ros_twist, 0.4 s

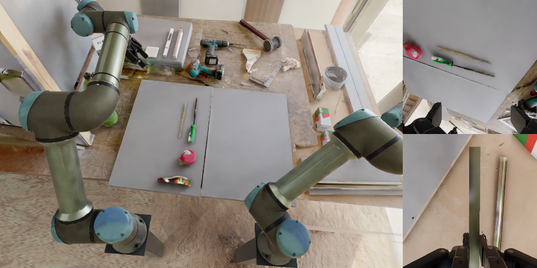R 569 -873 79, 0 0 -100, 79 61 0, 15. L 690 309 382, -16 -66 -73, 95 10 -30, 88. Camera -127 18 1151, 51 1 -86, 7 -100 2

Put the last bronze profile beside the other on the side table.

right_twist: {linear: {x: 0.001, y: -0.001, z: -0.099}, angular: {x: 0.00, y: 0.00, z: -0.05}}
right_gripper: {position: 0.000}
left_twist: {linear: {x: 0.000, y: 0.000, z: 0.000}, angular: {x: 0.00, y: 0.00, z: 0.00}}
left_gripper: {position: 0.087}
